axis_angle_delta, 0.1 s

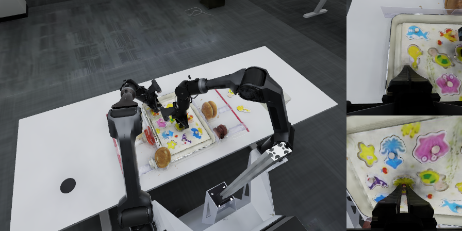R 297 -7 26, -13 1 -99, 99 -10 -13, 10. L 458 39 21, 0 -55 -83, -100 -3 1, 0. Camera -97 217 748, 52 -24 -82, -43 -90 0

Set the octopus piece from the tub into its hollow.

right position: 0.2 0.0 -0.1; rotation: -0.50 0.03 -0.87 0.1; gripper: 2.3
left position: -0.1 0.0 -0.3; rotation: 0.79 0.28 -0.55 0.6
